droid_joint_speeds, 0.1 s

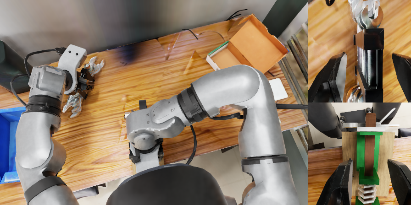R joints -102 -31 95 -19 18 8 62, 148 15 65, -26 4 -96, 14 99 0, 41. L joints -88 36 -72 56 -49 55 -38, 407 134 41, 29 -27 -92, -61 -79 4, 55. Camera 87 15 698, 30 -8 -95, -27 -96 0

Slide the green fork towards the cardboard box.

[0.13, 0.14, 0.11, 0.03, -0.13, 0.09, -0.13, 0.49, -0.10, 0.27, 0.02, -0.39, -0.05, 0.30, 0.00, 0.30]
